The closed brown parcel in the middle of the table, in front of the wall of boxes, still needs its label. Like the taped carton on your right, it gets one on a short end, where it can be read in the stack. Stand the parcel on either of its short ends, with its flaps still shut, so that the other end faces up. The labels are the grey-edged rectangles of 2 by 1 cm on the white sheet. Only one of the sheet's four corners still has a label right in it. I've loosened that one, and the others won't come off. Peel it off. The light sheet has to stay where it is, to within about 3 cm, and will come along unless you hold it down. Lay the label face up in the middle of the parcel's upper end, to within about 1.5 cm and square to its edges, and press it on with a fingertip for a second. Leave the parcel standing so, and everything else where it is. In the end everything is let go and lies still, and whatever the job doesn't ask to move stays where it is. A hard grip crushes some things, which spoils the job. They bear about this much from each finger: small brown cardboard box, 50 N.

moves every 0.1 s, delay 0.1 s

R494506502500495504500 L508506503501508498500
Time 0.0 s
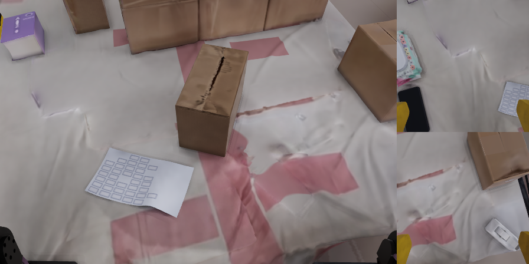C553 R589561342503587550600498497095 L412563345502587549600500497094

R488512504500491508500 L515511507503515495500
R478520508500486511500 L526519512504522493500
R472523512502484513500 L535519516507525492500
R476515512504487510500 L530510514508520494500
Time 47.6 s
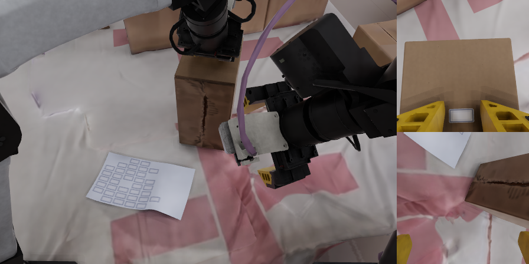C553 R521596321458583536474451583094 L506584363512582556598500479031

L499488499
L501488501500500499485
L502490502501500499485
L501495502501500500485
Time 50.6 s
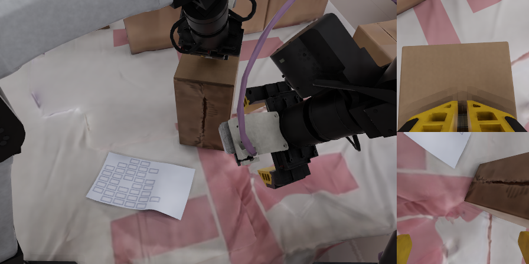C553 R521596321458583536474451583094 L507585364512582556598500479008

L494505493499500502500
L493506491498501503500
L492508490497501503500
L492510490496501504500
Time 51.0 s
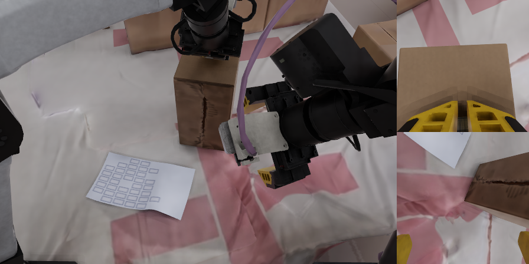C553 R521596321458583536474451583094 L507585364513581557598499478008

L492510489496501504500
L492510489496501504500
L492510490496501504500
L492510490495501504500
L492510490495501504500
L492510490495501504500
L492510490496501504500
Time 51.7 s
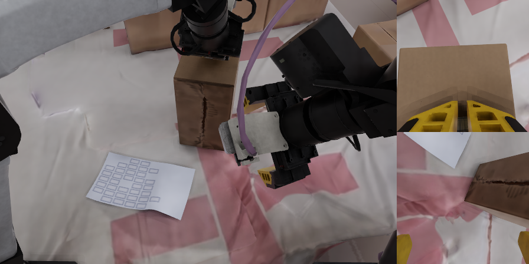C553 R521596321458583536474451583094 L507585364513581557598499478008

L492510490495500504500
L493509491495500504500
L494509492495500505500
L493509492496500505500
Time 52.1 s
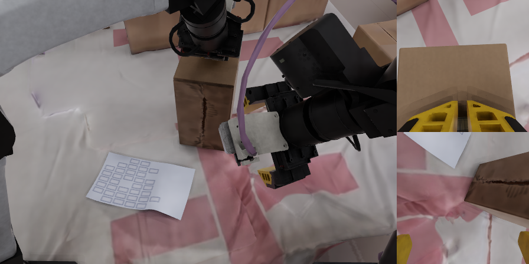C553 R521596321458583536474451583094 L507585364514581557598498478008

L493509492496500505500
L493509492496500505500
L494509492496500505500
L499499498499500500500
L504490504503500496500
L506481505505500494500
L507473506507500491500
L505473504507500492500
L504472504507500492500
L502475503506499494500
L501479503505499495500
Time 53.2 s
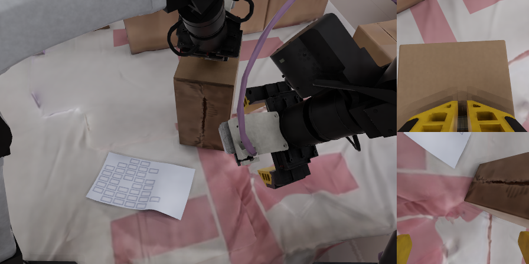C553 R521596321458583536474451583094 L506584363515582556597498477008

L501481503505499496500
L500483503505499497500
L499486502504499497500
L499488502503499498500
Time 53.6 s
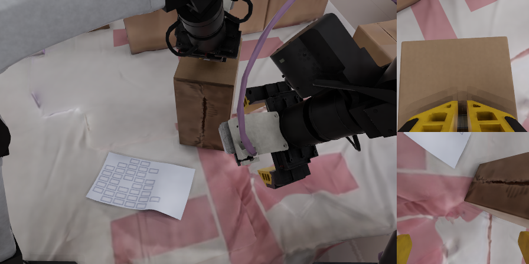C553 R521596321458583536474451583094 L506584362514582555597498477008

L498491501502499499500
L499491502503499499500
L500491502503499499500
L500491503503499499500
L500491503503499499500
L500490503503499498500
L500490503503499498500
L500491503503499499500
L500491502503499499500
L500491502503499499500
L500491502503499499500
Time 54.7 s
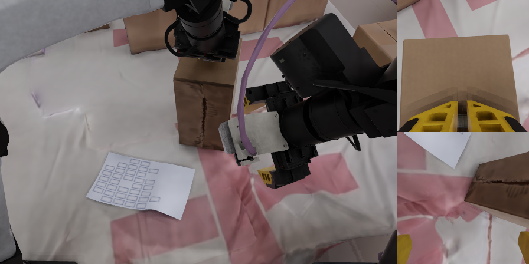C553 R521596321458583536474451583094 L505584362514582555597499477008

L501492502503499498500
L502492503503499498500
L503492503503500497500
L503492504502500497500
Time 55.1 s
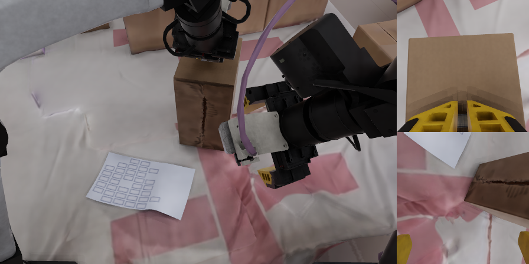C553 R521596321458583536474451583094 L504584362512582555598500478007

L504492503502500497500
L504494503502500497500
L504496502
L503498502
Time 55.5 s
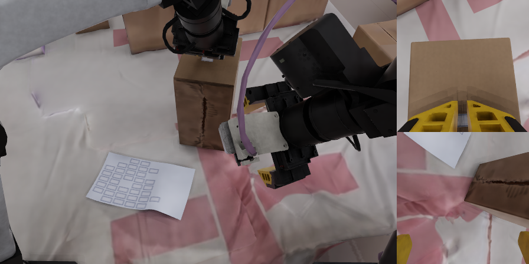C553 R521596321458583536474451583094 L505582362513581557598499478007

L502500502
L502500501
hold
hold
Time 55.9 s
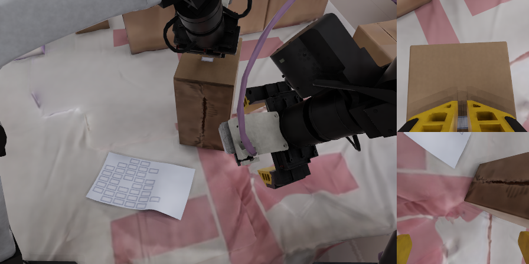C553 R521596321458583536474451583094 L505582363514581557598498478007

hold
L499502499499500501522
L498503498499500501522
L496505497498500502518
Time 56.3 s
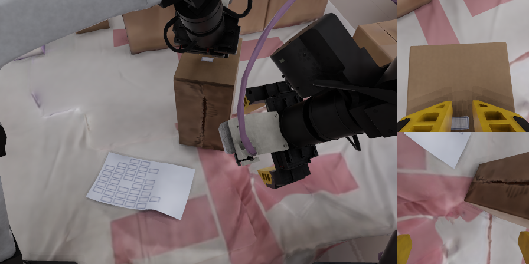C553 R521596321458583536474451583094 L505582363514581557598498478029

L494507495497500503507
L494507495497500503500
L494508494496500504500
L493509494496500504500
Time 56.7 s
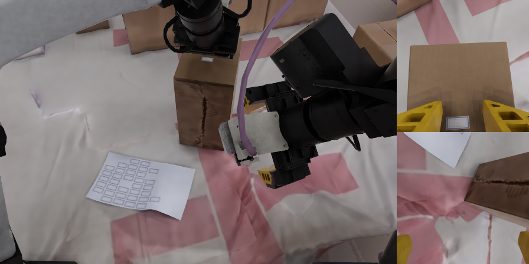C553 R521596321458583536474451583094 L505582363514581557598499478035

L493509494496500504500
L495508495497500503500
L495508495497500503500
L495508495497500503500
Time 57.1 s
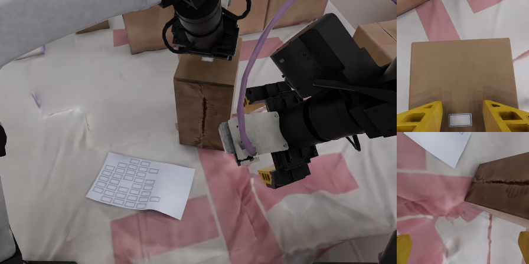C553 R521596321458583536474451583094 L504583362513582556598499478035

L495507496497500503500
L495507496497500503500
L496507496498500503500
L497506497
L498505498
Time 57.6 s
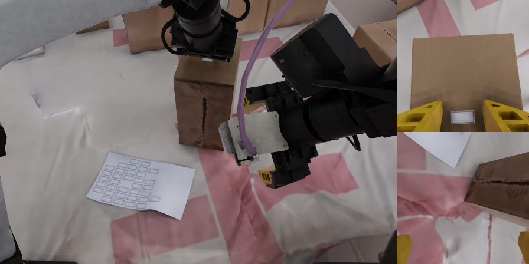C553 R521596321458583536474451583094 L503584361511583555598501478035

L499502499
hold
hold
L500500501500500500490
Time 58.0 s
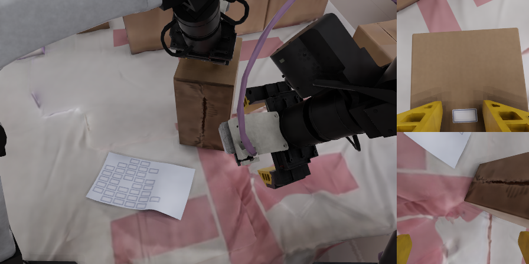C553 R521596321458583536474451583094 L503584361511583554598502478035

L499501501500500500490
L500501500500500500489
L500501500500500500494
hold
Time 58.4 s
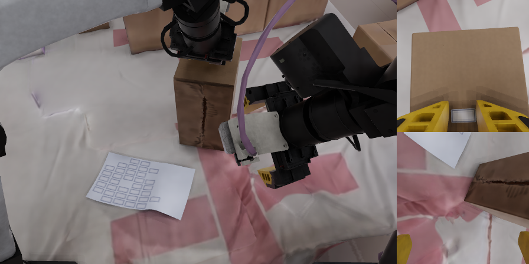C553 R521596321458583536474451583094 L503585361511583554598502478021

hold
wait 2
L501500500500500500495
L501500500500500500495
L500500500500500500495
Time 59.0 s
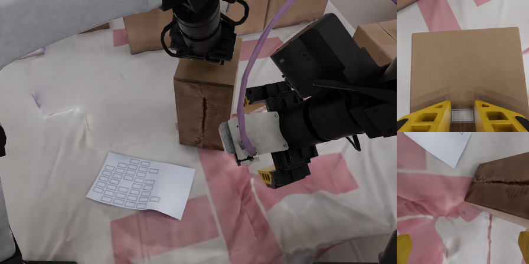C553 R521596321458583536474451583094 L503585361511583554598502478020

L500500500500500500506
hold
L503495502501500498500
L506490505503500496500
L508488507504500495500
L511487509505500493500
L510489508504500494500
L509493507503500496500
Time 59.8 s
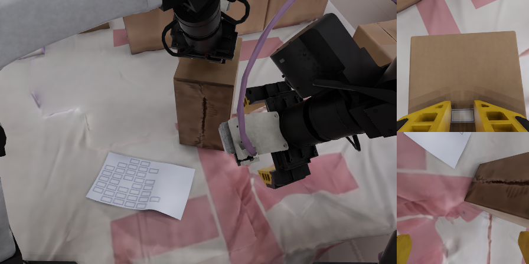C553 R521596321458583536474451583094 L504584362513582556598500478020

L507497506502500497500
L507499505
L507501506501500498500
L507503505
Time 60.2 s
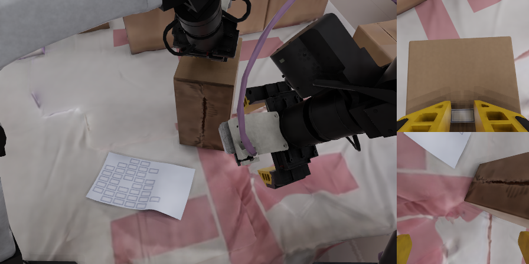C553 R521596321458583536474451583094 L505584362513581556598499478020

L506504505
L506504504
L506504504
L506504504
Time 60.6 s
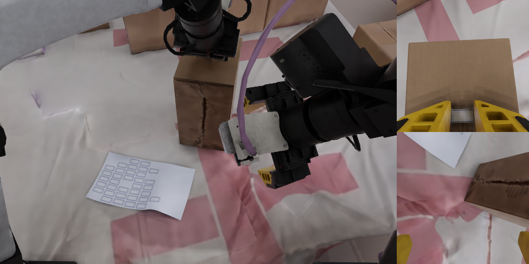C553 R521596321458583536474451583094 L505583363514581557598499478020

L505504504
L505504504
L505504504
L504505503
L504504502
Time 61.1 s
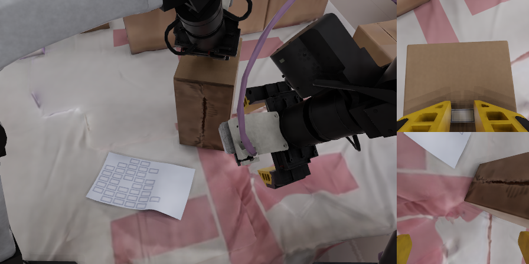C553 R521596321458583536474451583094 L506584363514581557598499478020

L503502501
hold
hold
hold
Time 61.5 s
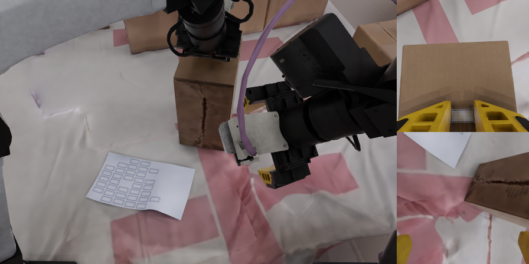C553 R521596321458583536474451583094 L506584364514581557598499478020

hold
hold
L500500500500500501514
L500500500500500501510
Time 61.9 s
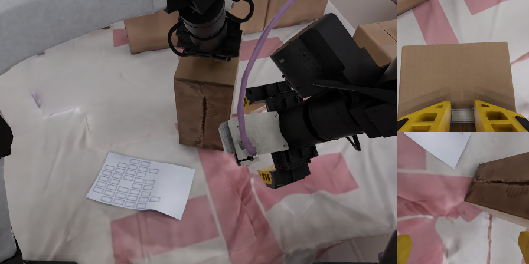C553 R521596321458583536474451583094 L506584364514581557598498478024

L500500500500500501505
L498500499
L498499499
L498499499
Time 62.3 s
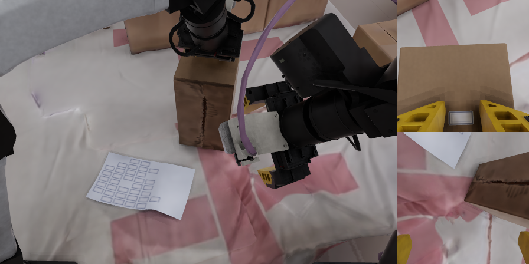C553 R521596321458583536474451583094 L507585364514581557598498478030

L498499499
L501497502501500499500
L504495505502500497500
L506494506503500496500
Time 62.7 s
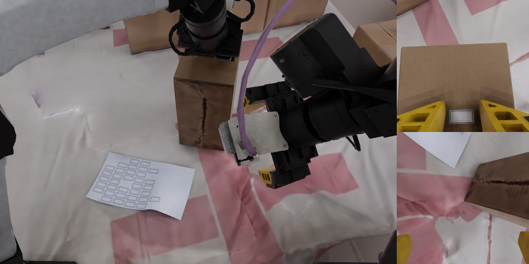C553 R521596321458583536474451583094 L506584364514581557598499478030

L508493506504500495500
L507494505503500496484
L506495504503500497484
L504497503502500497491
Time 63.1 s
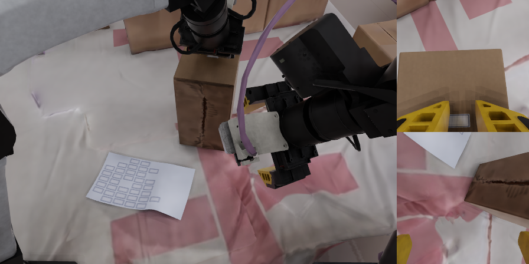C553 R521596321458583536474451583094 L508583365516580558598497478014

L504497503502500498500
L503497503
L503498502
L501499502501500499494
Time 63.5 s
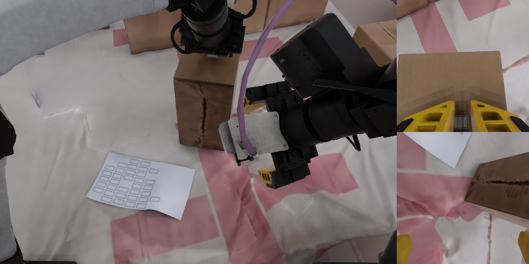C553 R521596321458583536474451583094 L508583365516579559598496478014

L499500500500500500494
L497503498499500501500
L495504496498500503500
L495504496498500503500
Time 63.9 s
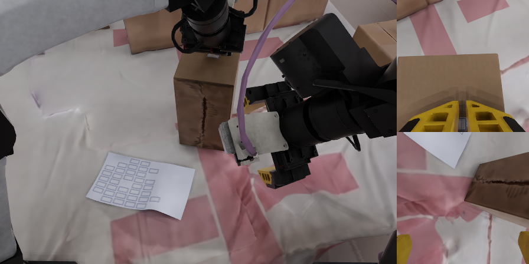C553 R521596321458583536474451583094 L508583365517579559597496478006

L495504496498500503500
L496504496498500502500
L496503497
L496503497
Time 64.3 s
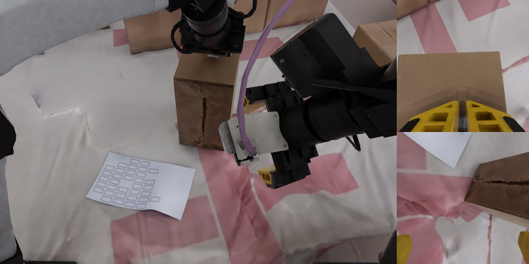C553 R521596321458583536474451583094 L508583365516579559598496478006

L497502498
L499501498
L499501499
hold
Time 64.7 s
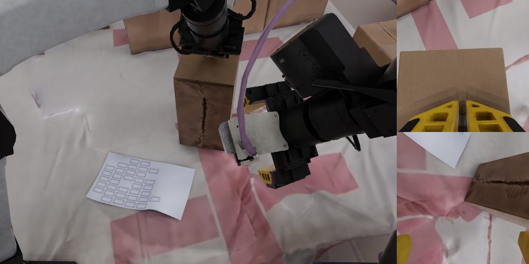C553 R521596321458583536474451583094 L507584364515580558598497478006

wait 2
L499501498499500501500
L497502497
L497503497498500502500
L496503497
L496503496498501502500
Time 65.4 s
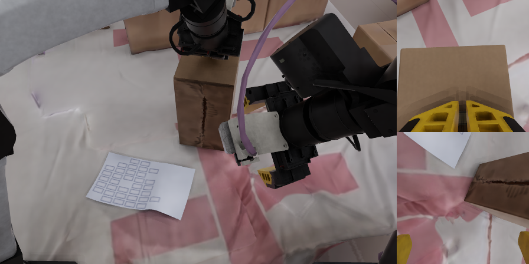C553 R521596321458583536474451583094 L507584364514581557598498478006

L496504496498501503500
L495505495497501503500
L494505495497500503500
L494505495497501503500
L494505495497501503500
L494505495497500503500
L494505495497501503500
L494505495497501503500
L495505495497501503500
L495505495497500503500
L495505496498500503500
L496504496498500502500
L496504496498500502500
L497504497
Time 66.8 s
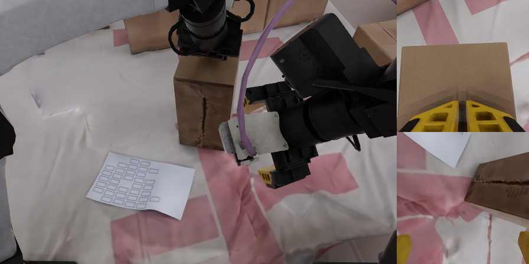C553 R521596321458583536474451583094 L506584364513581557598499478006

L498504498
L499504498
L499504498
L499504499
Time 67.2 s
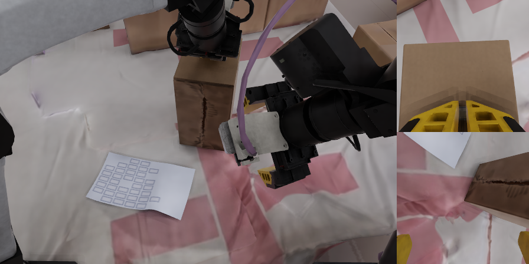C553 R521596321458583536474451583094 L506584363513582556598499478006

L499504499
L500503499
L500504499
L500503499
L500504499
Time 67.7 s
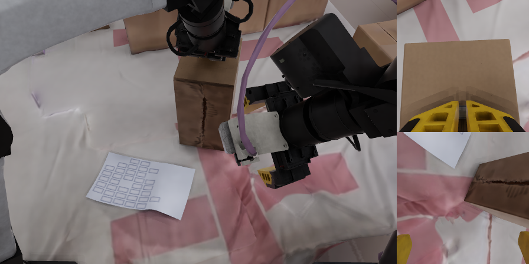C553 R521596321458583536474451583094 L506584363513582556598499478006

L500503499
L500503499
L500503499
L500503500
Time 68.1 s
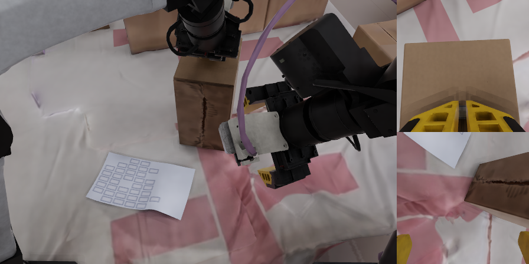C553 R521596321458583536474451583094 L505584363513582556598499478006

L500503499
L500503499
L504500503501500499500
L508497506503500497500
L510493508504500495500
L512488509506500493500
L512480510507500492500
L513471510509500490500
L512462509510500488500
L511452508512500486500
L509449504510500488522
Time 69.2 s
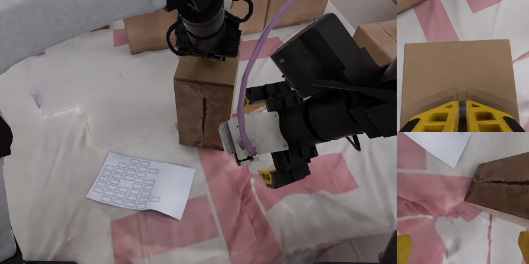C553 R521596321458583536474451583094 L505584363513582556598499478006

L507447500509500490522
L505445494508500492534
L502450490506499494523
L503459492506499494512
